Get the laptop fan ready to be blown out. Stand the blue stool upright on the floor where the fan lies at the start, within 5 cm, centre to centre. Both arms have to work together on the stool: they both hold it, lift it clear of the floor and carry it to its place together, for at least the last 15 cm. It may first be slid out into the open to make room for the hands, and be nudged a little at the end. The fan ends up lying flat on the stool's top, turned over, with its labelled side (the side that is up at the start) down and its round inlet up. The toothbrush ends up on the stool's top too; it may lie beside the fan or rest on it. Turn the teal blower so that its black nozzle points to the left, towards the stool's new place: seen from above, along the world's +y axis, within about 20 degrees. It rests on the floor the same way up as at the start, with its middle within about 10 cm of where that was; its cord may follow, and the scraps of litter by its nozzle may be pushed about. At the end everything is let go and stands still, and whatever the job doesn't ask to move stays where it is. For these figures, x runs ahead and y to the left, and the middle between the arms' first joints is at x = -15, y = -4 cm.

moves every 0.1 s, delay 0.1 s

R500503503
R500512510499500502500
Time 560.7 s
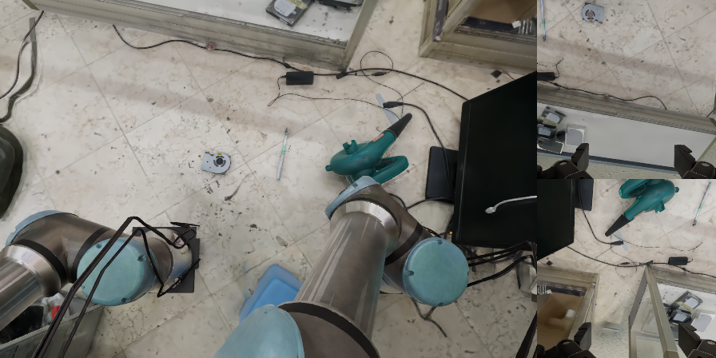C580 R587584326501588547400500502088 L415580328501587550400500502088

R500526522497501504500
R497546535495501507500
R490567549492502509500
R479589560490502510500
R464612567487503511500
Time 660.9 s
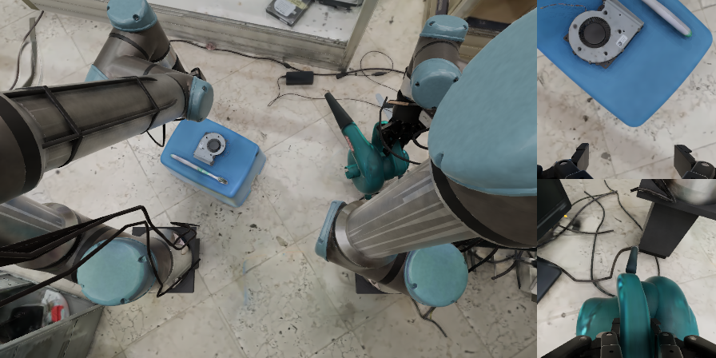C580 R579690301502586449406485471031 L437692340501600494402500478087

R509501501499466500490
R509501501499466500490
R510501501499466500490
R510501501500466500490
R511501502499466500490
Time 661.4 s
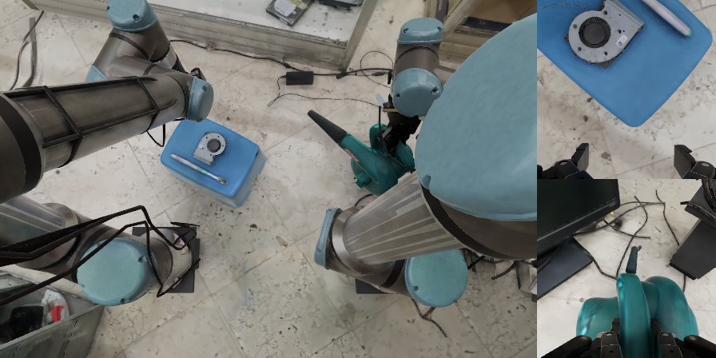C580 R582690301518586452420485443031 L437692340501600494402500478087

R511501503499467500490
R511503505498467501490
R511505507497467501490
R511508509495469502490
R511510510493470502490
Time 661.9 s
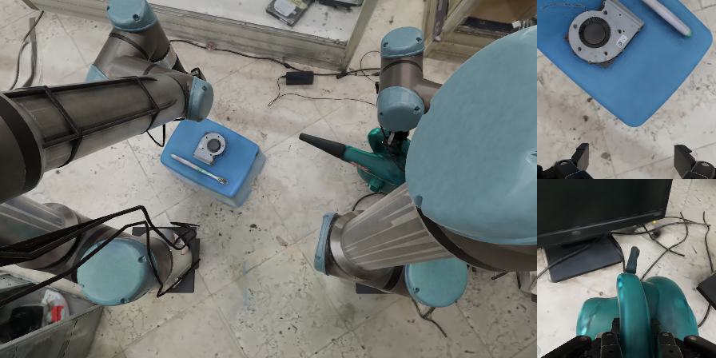C580 R585691303533586460444483419031 L437692340501600494402500478087

R510512512490474502490
R508513513489477502490
R507514514488482502490
R506515516487486502490
R505515516486490502490
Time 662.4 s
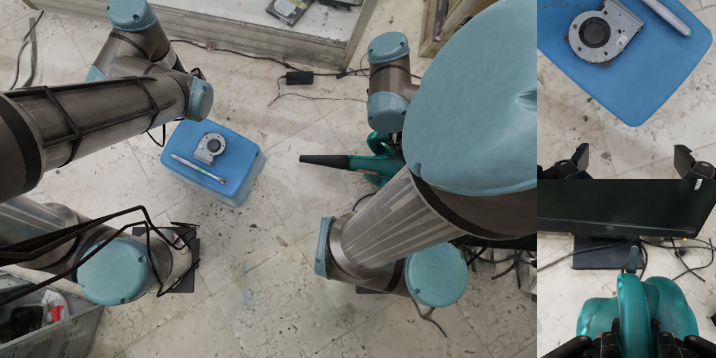C580 R587694307541583462468474409031 L437692340501600494402500478087

R504515516485493502490
R503515516485495502490
R503515515485497502490
R502514514486498502490
R502513512487499501490
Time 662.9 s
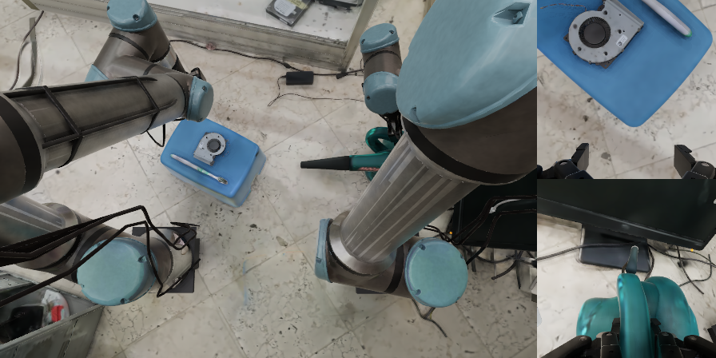C580 R588699312542577452475459412031 L437692340501600494402500478087

R502510510490499501490
R501509507492500500490
R501506505494500500490
R501504502496500500490
R500502501498500500519
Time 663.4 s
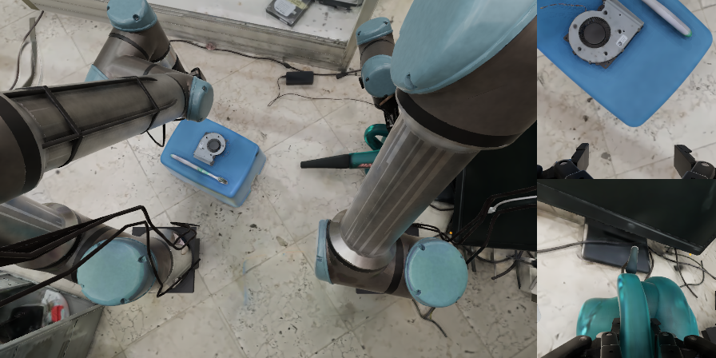C580 R589702315542572445476451416031 L437692340501600494402500478087

R500500500499500500519
R500499500500500500519
R499499501500500500519
R498496503500500500519
R497494505
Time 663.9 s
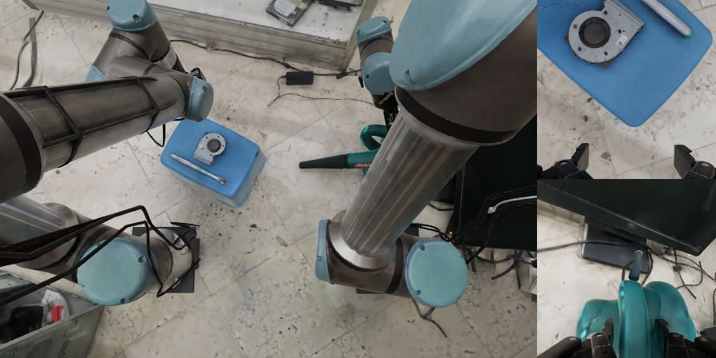C580 R588702315542572445476450417050 L437692340501600494402500478087

R495491507
R493488509
R492486510
R491485511
R491485511
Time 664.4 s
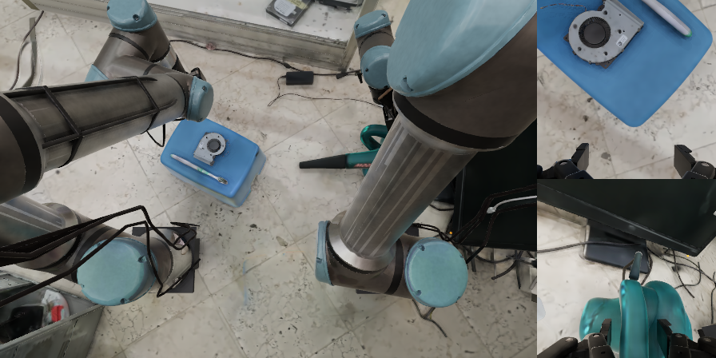C580 R587699318542572445477450417050 L437692340501600494402500478087

R491484512
R492483511500500500537
R492483510500500500537
R493481508500500500537
R494481507500500500537
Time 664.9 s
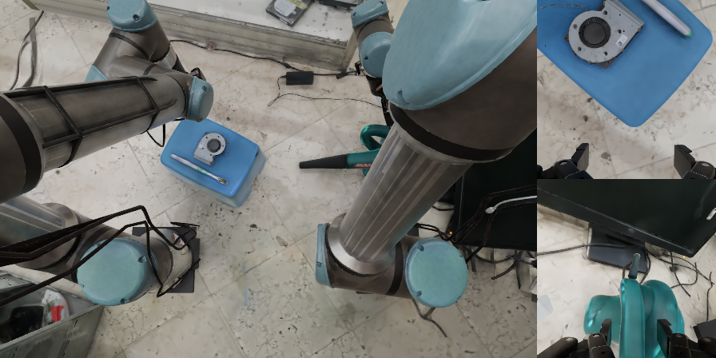C580 R584694321542572445477450417054 L437692340501600494402500478087

R495480506500500499529
R496480506500501499514
R496481505
R497483504
R497487503
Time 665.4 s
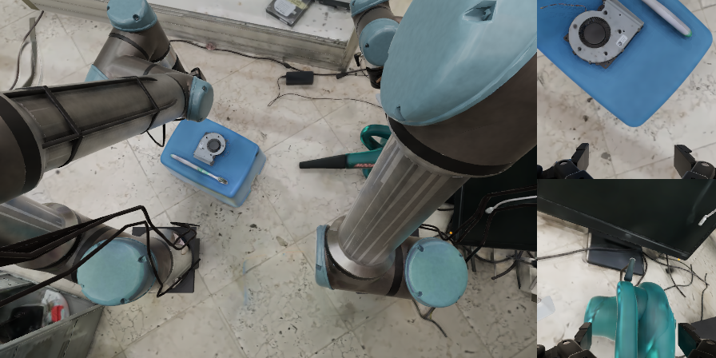C580 R583688323543571444476450417087 L437692340501600494402500478087

R498492502
R499495501
R499498500
hold
hold
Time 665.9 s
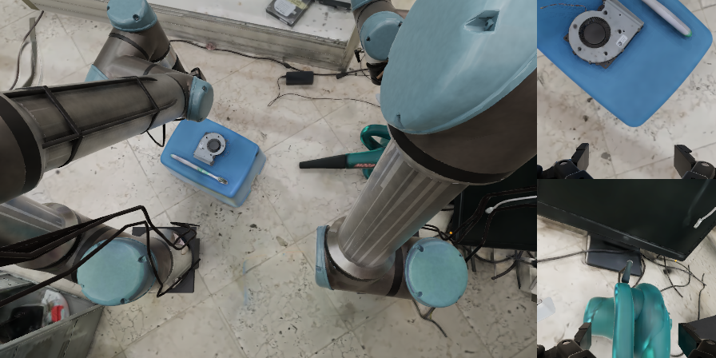C580 R582686323542571444476450417087 L437692340501600494402500478087

hold
hold
hold
hold
hold
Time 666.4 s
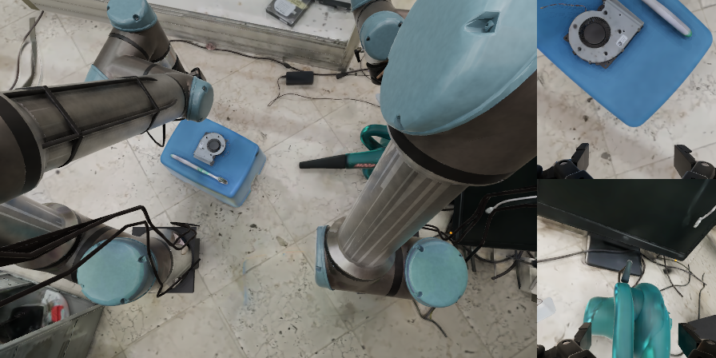C580 R582686323542572444476450417087 L437692340501600494402500478087

hold
hold
hold
hold
hold
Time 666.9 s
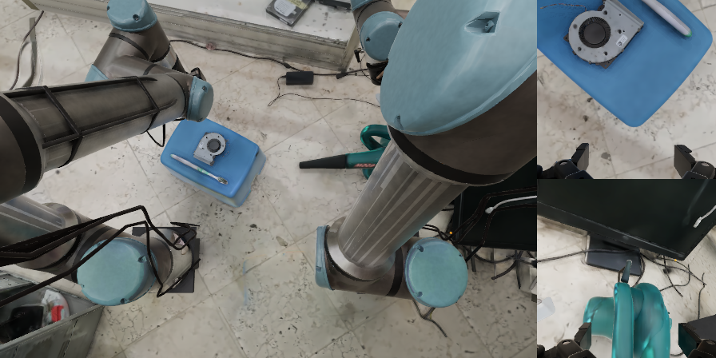C580 R582686323542572444476450417087 L437692340501600494402500478087

done
